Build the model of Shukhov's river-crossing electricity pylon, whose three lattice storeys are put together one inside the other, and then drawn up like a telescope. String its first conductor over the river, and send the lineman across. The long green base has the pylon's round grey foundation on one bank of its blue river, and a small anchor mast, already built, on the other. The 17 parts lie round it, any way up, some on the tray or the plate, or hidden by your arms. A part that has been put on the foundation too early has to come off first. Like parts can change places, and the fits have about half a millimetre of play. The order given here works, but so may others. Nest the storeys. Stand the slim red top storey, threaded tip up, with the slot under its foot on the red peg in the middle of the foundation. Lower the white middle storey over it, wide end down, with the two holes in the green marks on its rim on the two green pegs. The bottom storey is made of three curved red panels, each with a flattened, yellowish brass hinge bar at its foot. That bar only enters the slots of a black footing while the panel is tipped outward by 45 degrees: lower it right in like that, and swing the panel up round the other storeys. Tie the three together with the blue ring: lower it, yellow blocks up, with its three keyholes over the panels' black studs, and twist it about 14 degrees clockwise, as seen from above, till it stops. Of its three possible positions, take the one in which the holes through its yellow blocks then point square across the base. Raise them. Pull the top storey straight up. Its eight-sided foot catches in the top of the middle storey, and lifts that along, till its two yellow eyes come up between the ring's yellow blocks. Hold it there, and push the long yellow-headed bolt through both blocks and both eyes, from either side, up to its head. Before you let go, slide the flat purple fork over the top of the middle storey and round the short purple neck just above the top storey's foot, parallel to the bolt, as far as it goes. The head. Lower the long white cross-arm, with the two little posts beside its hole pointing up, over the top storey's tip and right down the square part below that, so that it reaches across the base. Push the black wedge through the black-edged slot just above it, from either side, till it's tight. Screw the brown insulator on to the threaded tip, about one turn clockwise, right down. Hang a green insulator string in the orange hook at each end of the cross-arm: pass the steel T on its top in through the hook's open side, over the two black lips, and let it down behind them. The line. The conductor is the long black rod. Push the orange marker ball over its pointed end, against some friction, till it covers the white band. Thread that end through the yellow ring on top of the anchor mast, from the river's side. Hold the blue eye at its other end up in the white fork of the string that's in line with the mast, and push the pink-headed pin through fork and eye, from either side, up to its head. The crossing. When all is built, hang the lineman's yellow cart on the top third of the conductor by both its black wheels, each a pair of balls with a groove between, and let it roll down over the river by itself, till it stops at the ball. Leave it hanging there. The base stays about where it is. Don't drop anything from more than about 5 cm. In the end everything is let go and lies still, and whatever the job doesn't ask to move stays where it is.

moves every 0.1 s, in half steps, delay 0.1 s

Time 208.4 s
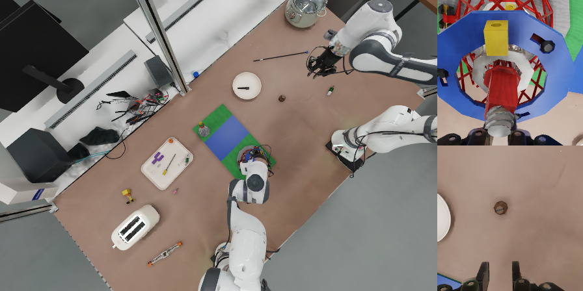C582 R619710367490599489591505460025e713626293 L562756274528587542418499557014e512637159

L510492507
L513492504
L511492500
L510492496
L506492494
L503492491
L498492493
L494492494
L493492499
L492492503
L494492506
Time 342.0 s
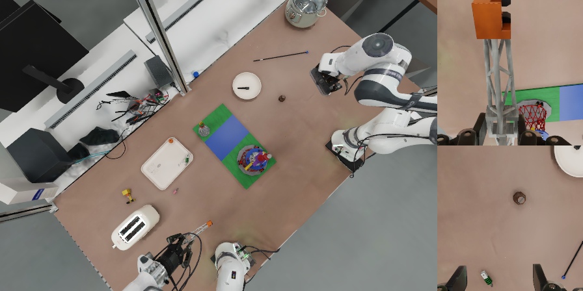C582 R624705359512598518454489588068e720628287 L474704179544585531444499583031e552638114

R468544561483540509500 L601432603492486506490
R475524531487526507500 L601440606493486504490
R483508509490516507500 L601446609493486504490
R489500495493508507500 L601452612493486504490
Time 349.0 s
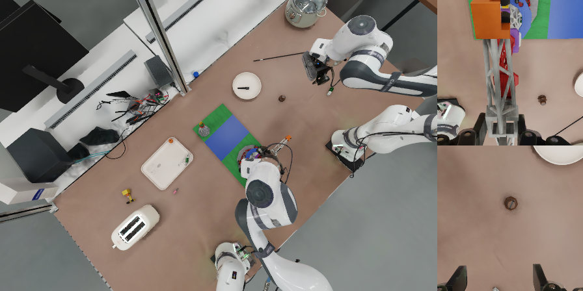C582 R620710367510599509471494596068e712626293 L559690266535587535433497574031e564647126

L491506486
L493508485
L494510486
L494510489
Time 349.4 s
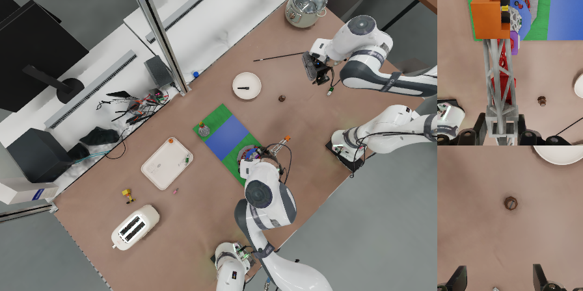C582 R620710367510599509471494596068e712626293 L558691266535587535433498574031e564647126

L496510490
L494512492
L496508493
L497506494
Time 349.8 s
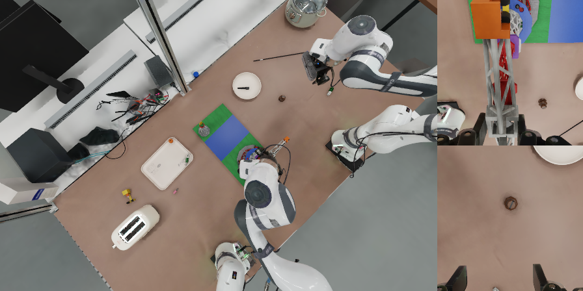C582 R620710367510599509471494596068e712626293 L557693265535587534433498574031e564647125

L499502496
hold
hold
hold
hold
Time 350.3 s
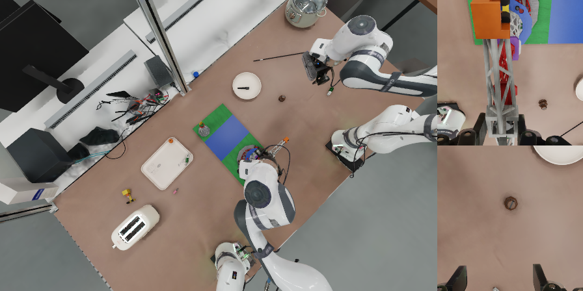C582 R620710367510599509471494596068e712626293 L557693265535587534433497574031e565647125

hold
hold
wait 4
L501508499
L503520500
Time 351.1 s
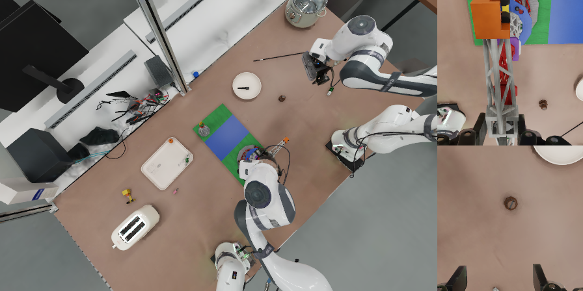C582 R620710367510599509471494596068e712626293 L557693265535587534433497575031e565647125

L501530501
L503538503
L500546503
L499552504
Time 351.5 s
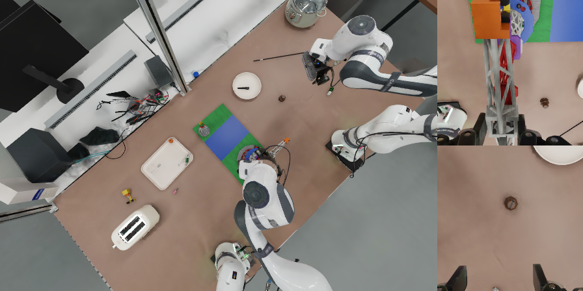C582 R620710367510599509471494596068e712626293 L558694265537586535434498575031e565648125

L499558501
L499562501496500504490
L499566501496498504490
L497548506
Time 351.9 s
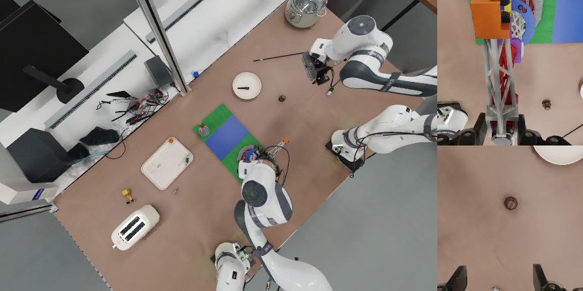C582 R620710367510599509471494596068e712626293 L558699264537587534434499575031e566648125

L499532507
L499522507
L499516507
L499514507
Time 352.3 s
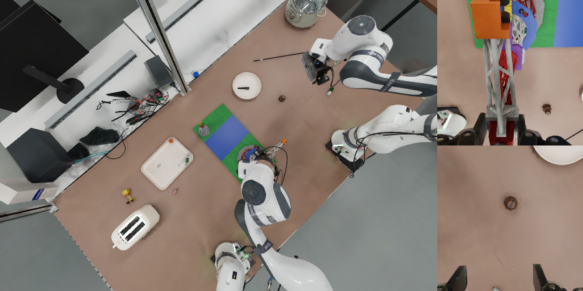C582 R620710367510599509471494596068e712626293 L558702264536587534433499575031e566649125

L499512507
L500512508
L500510506
L500510503
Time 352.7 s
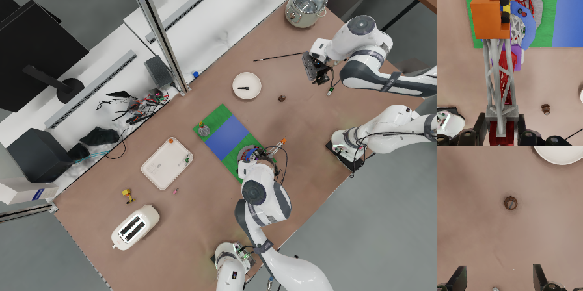C582 R620710367510599509471494596068e712626293 L558702265536587535433498574031e567649125

L501508501
L501508501
R479516507500502500460 L500504500499500501534
R458534515500504500460 L501500499500500500534
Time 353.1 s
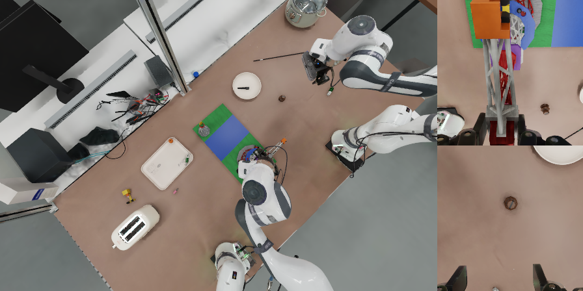C582 R620710367510599509471494596067e710626294 L558702265536587535433498574031e567649125

R437550522499508499461 L501500499500500500534
R423560525497510500476 L500498500500500500527
R416562527496514499491 L501492501503500500515
R411560528496514499500 L496480499
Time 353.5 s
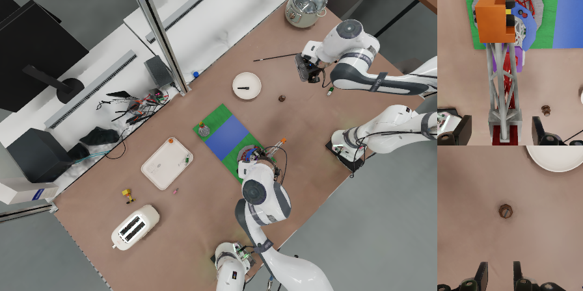C582 R611718370509599510472493596027e703626298 L558703265536587534433498574065e567649125

R410556527494516500500 L494472494
R408554525496516501500 L490462490
R431536517496514501500 L491464489
R431536514494514503500 L491462486
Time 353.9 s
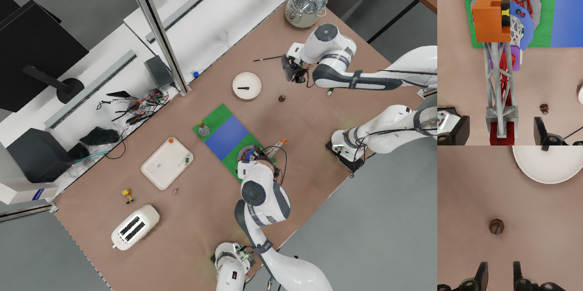C582 R602727375510599509475494597027e693628305 L557702265536587535433497574065e567649125

R428538511494514503500 L491462480
R418544513496516504500 L488460478
R434534505494514503500 L490468479
R428540508494514503500 L487464476
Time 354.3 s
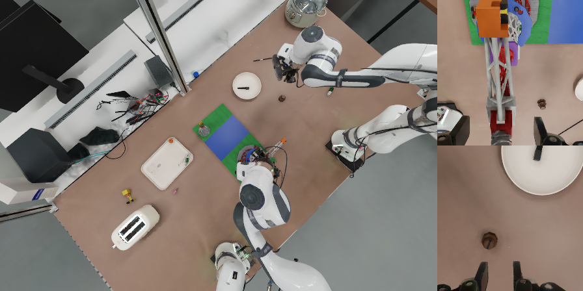C582 R592734378510599508478494597027e683631311 L556697264537585537433497574065e566648124

R424542510493514504500 L484462473494502503500
R414548511493516504500 L481454471494502503500
R431536505493514504500 L484460476494502503500
R425540505494514503500 L486460478
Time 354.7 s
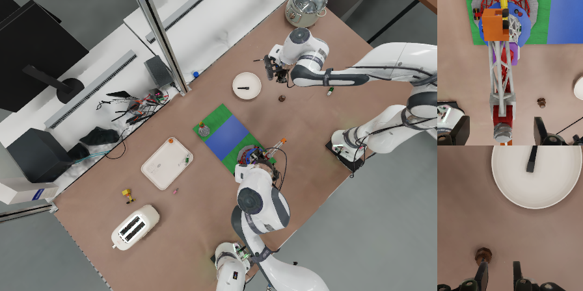C582 R584740381510599507481495598027e675635316 L554693262537585537433497574065e566648122

R421544507493514504500 L487462479494500503500
R411548508493516504500 L486460478494500503500
R405554511493516504500 L488466480494500503500
R401558513494518503500 L491472483494500503500
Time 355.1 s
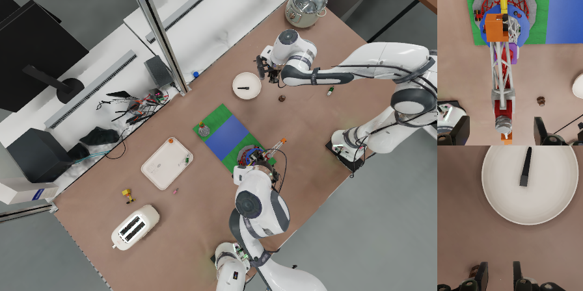C582 R576747384509599506485496599027e667641322 L553689261537585537433496574065e565647122

R400560514494516503500 L494480486494500503500
R398560513494516503500 L496486487494500503500
R398558513492516503500 L496486487494500503500
R400556511492516503500 L496486487494500503500
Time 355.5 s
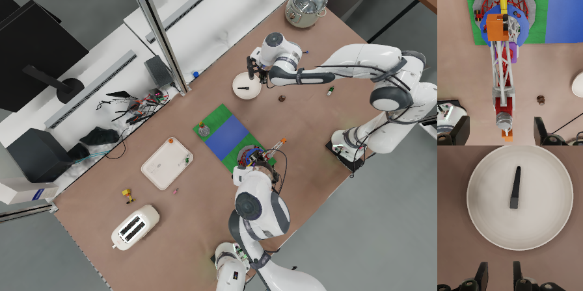C582 R564757388508600505489496599027e657650327 L552689260536586537434496575065e565647121

R425538503493514502500 L496486490
R432532501494514500500 L499490496
R438526495494514500500 L501494499
R439522494494512500500
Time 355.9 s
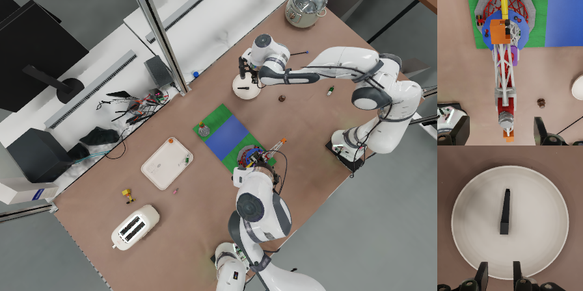C582 R556763392508600504492497600027e650659332 L552687259535587535434496575065e565647121

R443522492494512500500
R450520491494512500500
R457516489494510500500
R463512486494510500500
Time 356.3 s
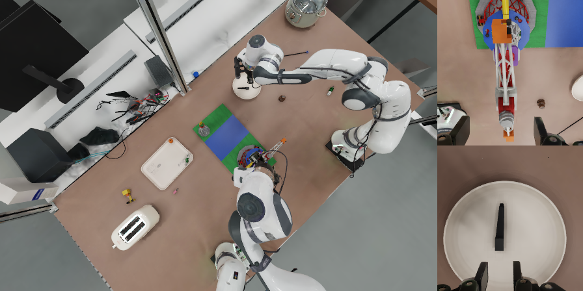C582 R550768394507600503494497600027e646667334 L552687259535587535433497574065e565647121

R466508484494510500500
R467506482494510500500
R467506482494508500500
R469506481494508500500
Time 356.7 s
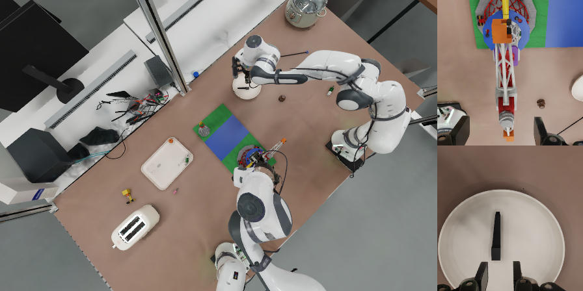C582 R547769395507600502496498600027e643671335 L552687259535587535433497574065e565647121

R471504481494508500500
R477502478494508500500
R481498476494508500500
R484496476496508499500
